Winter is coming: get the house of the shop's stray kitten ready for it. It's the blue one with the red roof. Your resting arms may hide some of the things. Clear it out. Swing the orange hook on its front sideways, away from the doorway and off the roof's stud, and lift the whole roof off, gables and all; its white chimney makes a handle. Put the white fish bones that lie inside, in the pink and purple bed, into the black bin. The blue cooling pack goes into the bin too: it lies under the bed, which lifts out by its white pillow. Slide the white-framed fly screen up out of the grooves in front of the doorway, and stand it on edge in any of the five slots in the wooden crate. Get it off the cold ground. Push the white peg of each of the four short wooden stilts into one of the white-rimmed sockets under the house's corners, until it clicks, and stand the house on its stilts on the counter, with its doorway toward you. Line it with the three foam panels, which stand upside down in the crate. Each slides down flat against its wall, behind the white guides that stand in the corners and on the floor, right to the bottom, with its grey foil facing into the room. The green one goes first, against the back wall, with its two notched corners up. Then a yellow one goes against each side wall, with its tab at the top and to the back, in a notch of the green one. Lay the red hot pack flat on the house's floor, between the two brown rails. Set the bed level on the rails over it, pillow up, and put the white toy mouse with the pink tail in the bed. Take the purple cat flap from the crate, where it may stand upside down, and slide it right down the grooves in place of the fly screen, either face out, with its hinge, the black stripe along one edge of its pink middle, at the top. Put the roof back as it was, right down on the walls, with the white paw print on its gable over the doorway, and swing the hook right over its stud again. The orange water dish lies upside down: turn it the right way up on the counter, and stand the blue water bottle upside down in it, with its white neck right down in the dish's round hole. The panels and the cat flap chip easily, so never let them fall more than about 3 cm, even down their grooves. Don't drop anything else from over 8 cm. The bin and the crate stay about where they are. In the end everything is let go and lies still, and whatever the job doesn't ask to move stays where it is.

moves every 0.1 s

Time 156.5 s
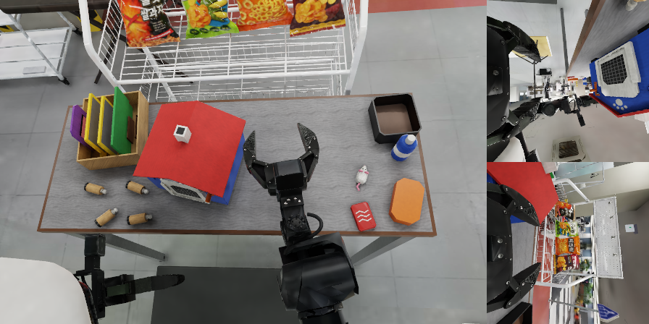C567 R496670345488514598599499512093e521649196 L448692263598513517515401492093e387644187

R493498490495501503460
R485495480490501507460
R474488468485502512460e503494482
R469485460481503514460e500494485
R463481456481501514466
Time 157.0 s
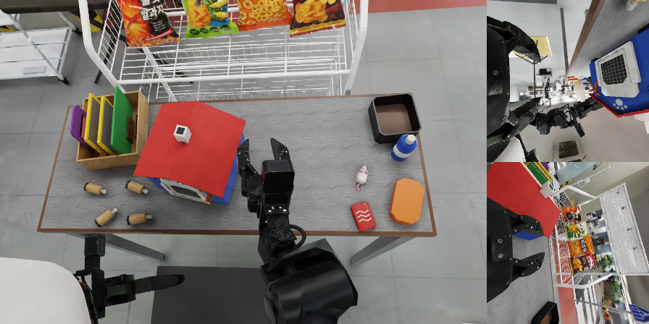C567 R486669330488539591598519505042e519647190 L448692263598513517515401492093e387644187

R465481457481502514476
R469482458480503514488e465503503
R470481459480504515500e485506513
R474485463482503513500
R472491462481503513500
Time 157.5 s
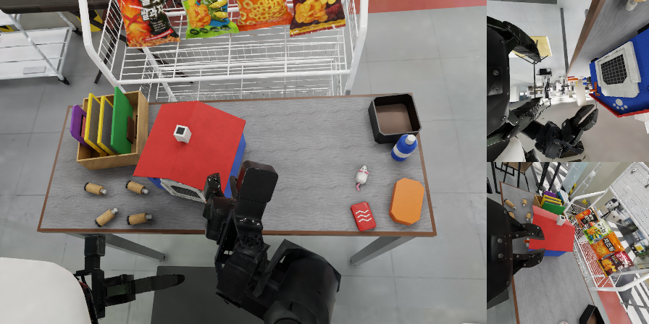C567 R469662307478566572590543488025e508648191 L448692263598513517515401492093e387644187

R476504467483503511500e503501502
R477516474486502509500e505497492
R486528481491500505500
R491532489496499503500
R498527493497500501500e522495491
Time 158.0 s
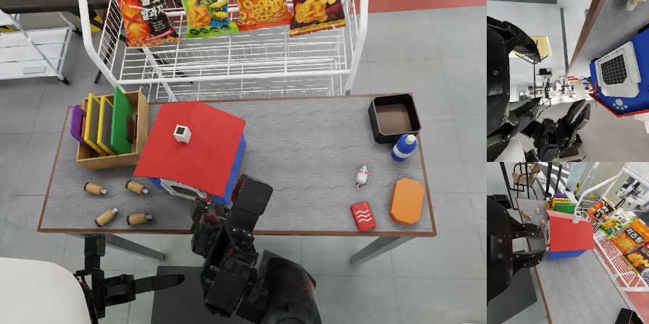C567 R461670298472574561584550478025e509647188 L448692263598513517515401492093e387644187

R498517495e527498499
R498508498
R498503499
hold
hold
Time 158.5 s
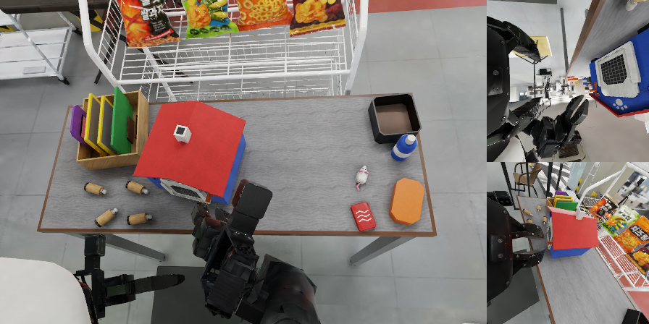C567 R461675297471575560584550477025e516647188 L448692263598513517515401492093e387644187

hold
R498503503
R496506507
R494510511e513504516
R492514514e518505520
R493514511
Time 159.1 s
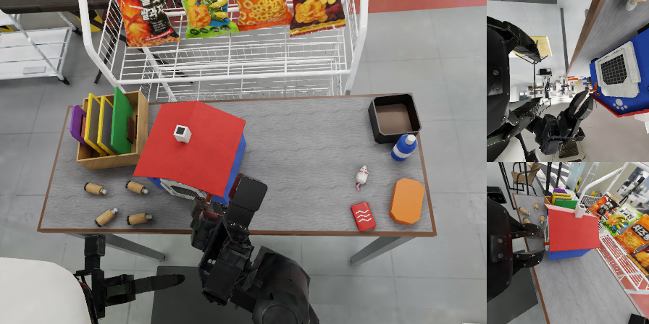C567 R458680301472575560583550477025e520648193 L448692263598513517515401492093e387644187

R494511509
R497507506e515501514
R498504504e519500514
R501503500
R503502498
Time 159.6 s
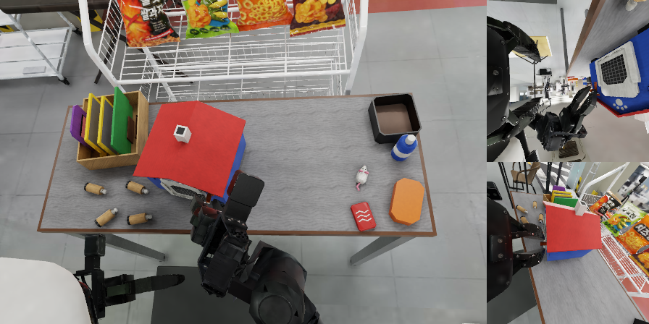C567 R458683303472575560584550478025e525648197 L448692263598513517515401492093e387644187

R507504498e516496502
R510505498e519495501
R509507497
R507510497
R506510498
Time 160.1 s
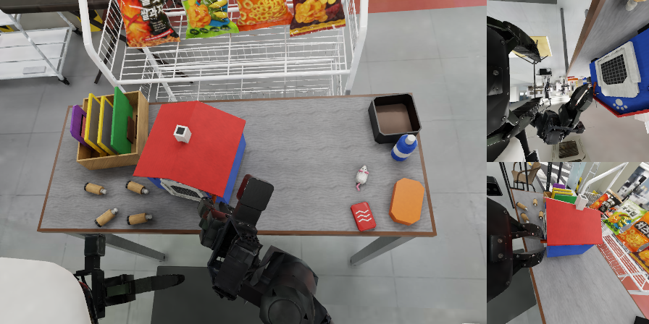C567 R461686303471574560583550478025e531646196 L448692263598513517515401492093e387644187

R505509498
R504507499
R503505499
R502503500
R502501500e504499503
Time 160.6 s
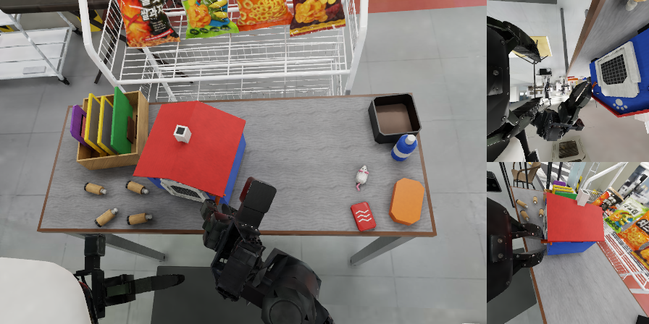C567 R462688302471575560584550478025e532646196 L448692263598513517515401492093e387644187

Re504499503
hold
hold
hold
R505494495
R510488489
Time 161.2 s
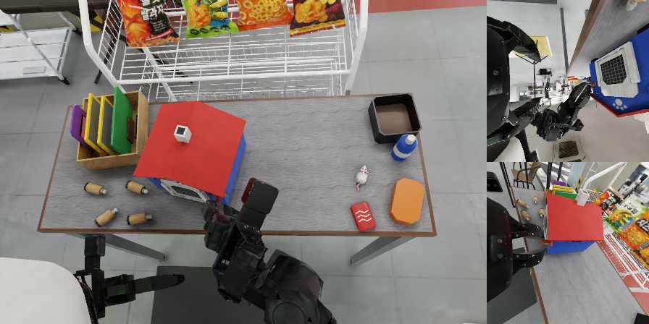C567 R463686301471575560584550478025e535645196 L448692263598513517515401492093e387644187

R517480483
R520476479499499500500
R511470493500491496521
R500466509502482492521
R493460526505476491516
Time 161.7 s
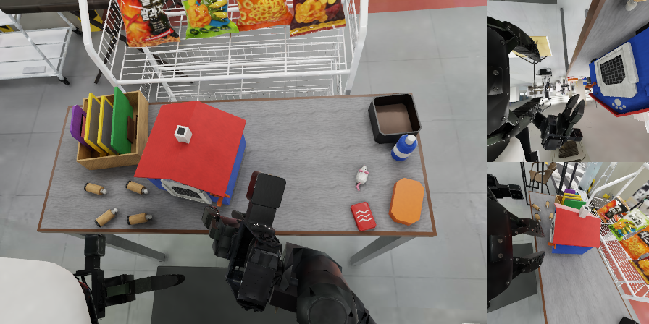C567 R467673296465578552589544493042e545640205 L448692263598513517515401492093e387644187

R490460532506474490506
R489461536506474489500
R488463535505473489500
R488468535505473489500e512455592
R488472535505473489500e506446585
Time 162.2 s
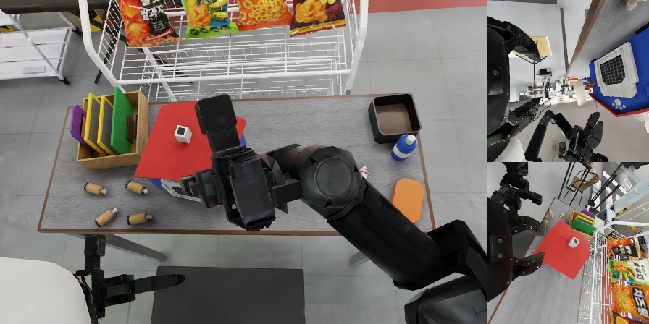C567 R459656309456582536587528541045e550629249 L448692263598513517515401492093e387644187

R489479532504473488500
R488483532504473488500
R486489531504473489500
R486492531503473489500e463454550
R486496529502473489500e472437544
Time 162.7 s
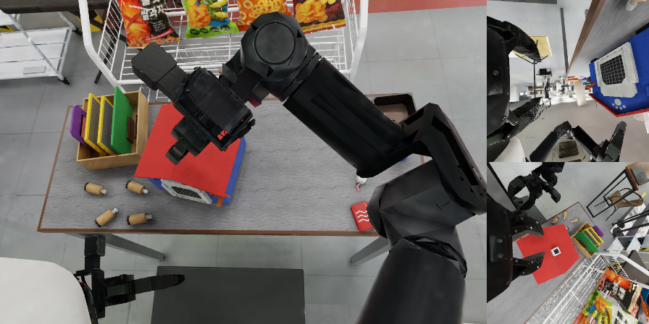C567 R452652323458589519559510580045e538607279 L448692263598513517515401492093e387644187

R489495530503473489500
R490497526503474489500e481436525
R491496526503472488500e480431522
R493494523503476489500e483436517
R497493519503480490500e485443512
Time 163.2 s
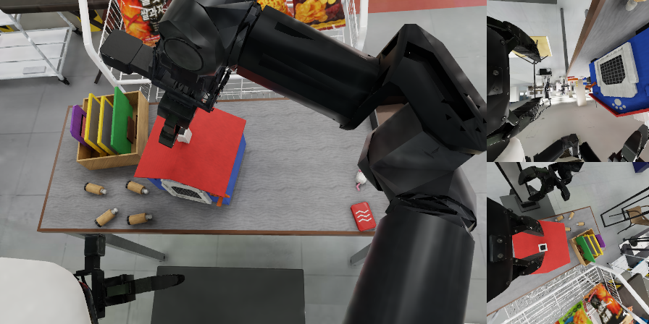C567 R446652331463592510534504594045e532587288 L448692263598513517515401492093e387644187

R502495512502486492500e490462507
R505498506502495496500
R503501501
hold
hold
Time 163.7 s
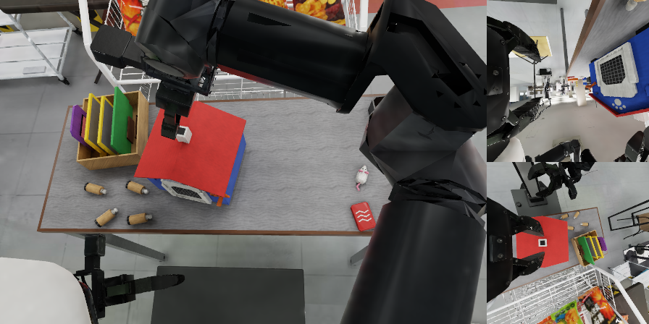C567 R447650334467594509527500596045e530579289 L448692263598513517515401492093e387644187

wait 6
R500505498
R500511497
R500517497
R500521498e500500500
R501519499e500497500
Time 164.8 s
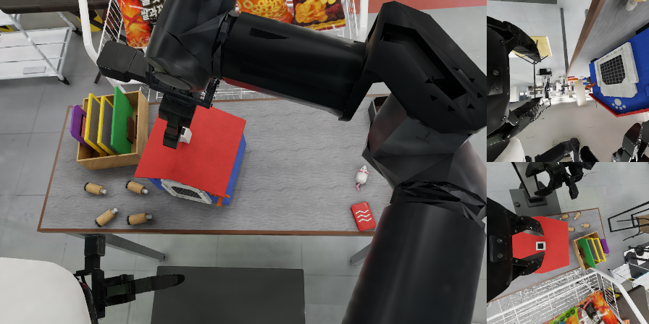C567 R446658332466594508526501597045e531581289 L448692263598513517515401492093e387644187

R505515502
R503509502
R502507501
R501504502
R501502502e498492501
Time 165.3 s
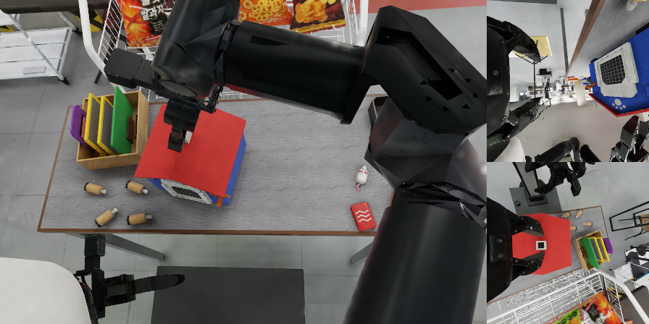C567 R447661332466594508526501596045e531582289 L448692263598513517515401492093e387644187

R501501501500501499460e498490501
R503500503501501498460
R501500502500500499465
R500501500500500500477
R500501500500500500477
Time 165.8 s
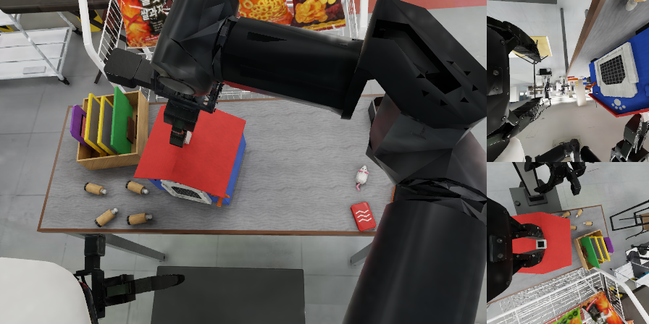C567 R447661333467594509527500596024e531579289 L448692263598513517515401492093e387644187

R500501500500500500477
R501496500
R501491500
R500478501
R500467501
R514468508501499500490
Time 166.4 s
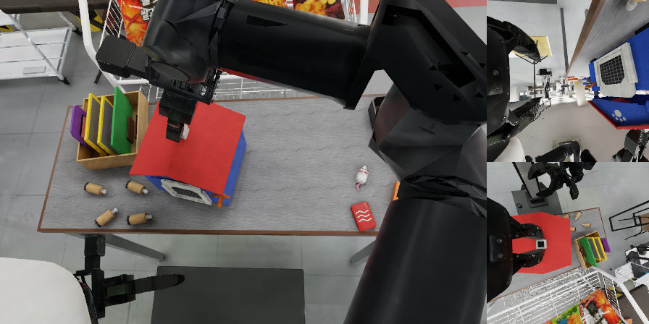C567 R448653332467594508526501596024e532575288 L448692263598513517515401492093e387644187

R528475512501497500490e520474491
R544486517501497499490e529478486
R551491518501496499490
R554494518501496499490
R553494518501496499490
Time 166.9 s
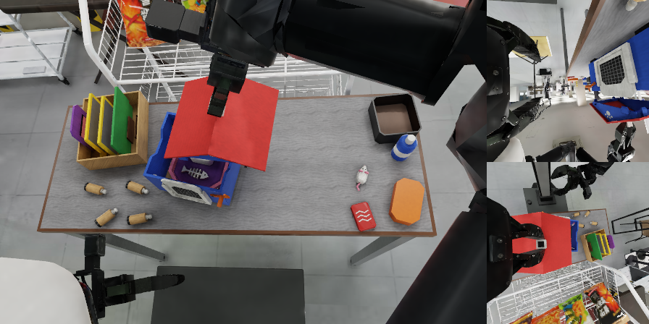C567 R471646340466594506518501598024e546566281 L448692263598513517515401492093e387644187

R553494517501497500490
R554494518500497500490
R552499518500497499490
R549503518501497499490
R545512515500498500490e513514492
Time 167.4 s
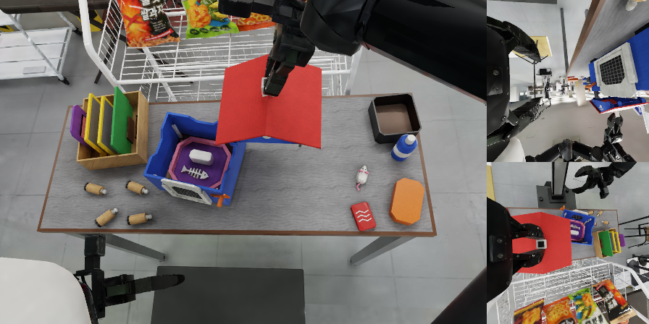C567 R496646348466594503510500599024e555567275 L448692263598513517515401492093e387644187

R541519514500498500490e510518495
R534531511
R531537510500499500490
R530546508499499500490
R528549508499499500490
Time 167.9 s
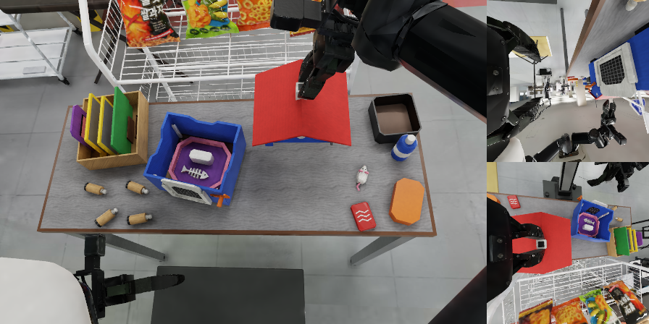C567 R510660354465594502506500600024e557575274 L448692263598513517515401492093e387644187

R526551507500499499490
R525550507500499499490
R518543504
R511538502
R504528501
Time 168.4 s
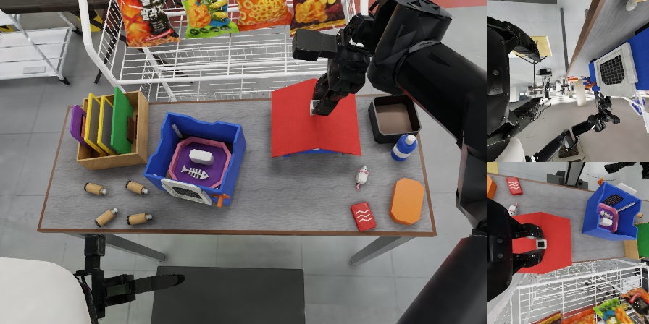C567 R520685356466594501504500600024e552588277 L448692263598513517515401492093e387644187

R502522500
R502513502e495513501
R501508502e496510500
R499502502
hold
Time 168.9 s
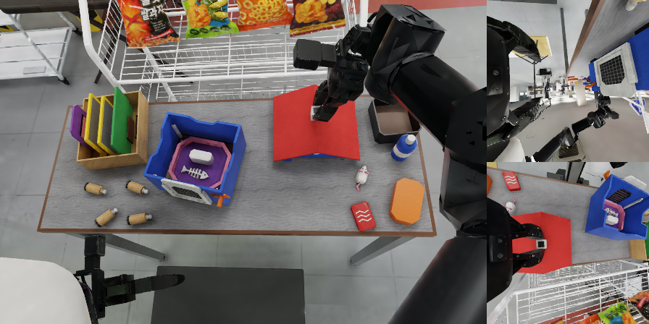C567 R520690356466594501505501600024e550593278 L448692263598513517515401492093e387644187

R500500501500499500527
R500500501500499500527
R500500501500500500523
R500500501500500500510
hold
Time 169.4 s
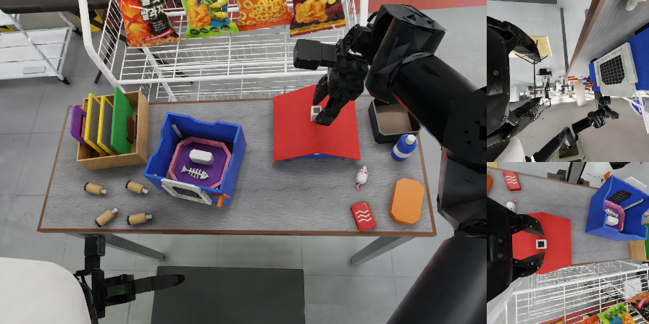C567 R520690356466594501504501600049e550593278 L448692263598513517515401492093e387644187

hold
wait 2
R500489501
R500479500
R490471498501507499533
R478470493500514499533
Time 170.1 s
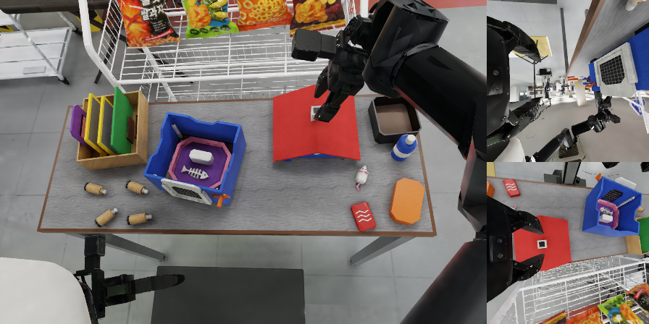C567 R519682356467594503513501599065e553588276 L448692263598513517515401492093e387644187

R459476485498519500525
R450483482498525499511
R446486477497526498500
R446485478498526498500
R447486479498527499500e478529512
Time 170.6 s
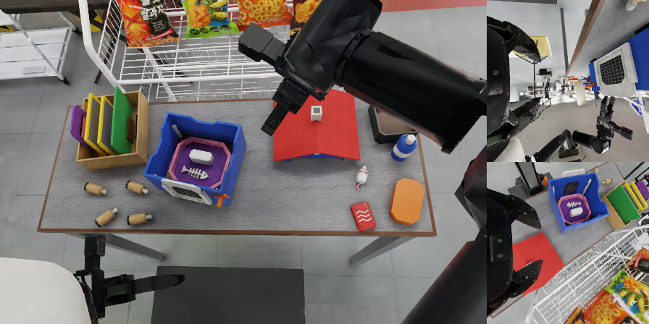C567 R495675347475596515558502581083e552586277 L448692263598513517515401492093e387644187

R448487479497528499500e470539512
R446489478496530500500e471532511
R442488474496535499500e476523509
R439492471494540497500e478523506
R438496467492546496500e477526505
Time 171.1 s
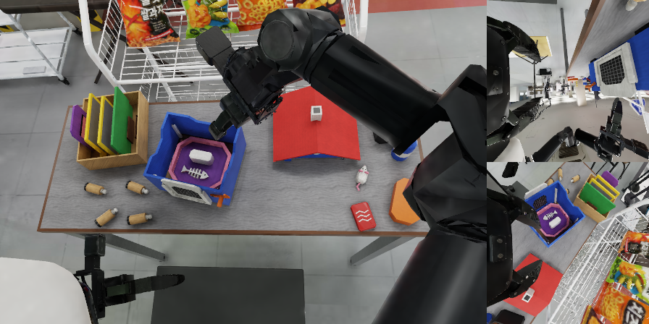C567 R473671342478594525584505555083e543596280 L448692263598513517515401492093e387644187

R444510461489550494500e474530504
R449524454486550493500e469534503
R456541453486545493500e464536502
R460549459489539495500e459536500
R466544469493530497500e463529499
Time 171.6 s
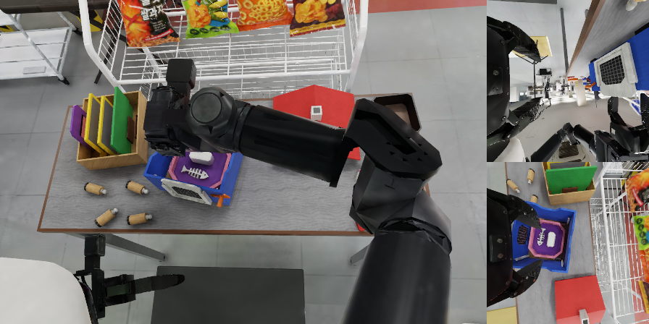C567 R451683330501598520599502486083e529609282 L448692263598513517515401492093e387644187

R474535479496521498500
R487521491498513499500
R492513494499507499500
R498506498500503499500e495492505
R499503498e499490506
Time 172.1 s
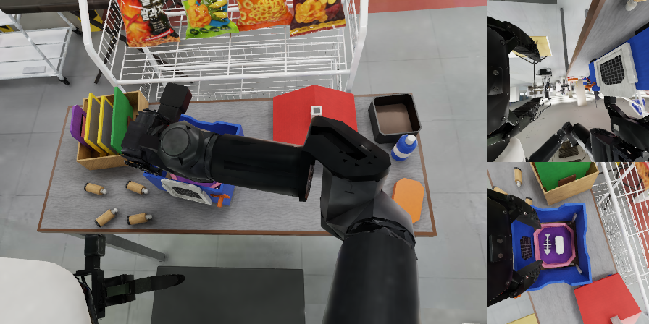C567 R445692325505599516595500469083e520614282 L448692263598513517515401492093e387644187

R503499503
hold
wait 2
R501505501500502500500
R501511502500503500500
R501519501
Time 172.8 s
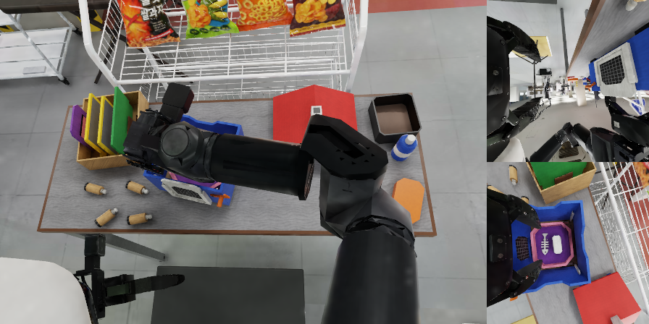C567 R445694327505598517594501467083e520614282 L448692263598513517515401492093e387644187

R501524500499502499500e494497503
R501521498e494494504
R502515501
R502510500
R501507499
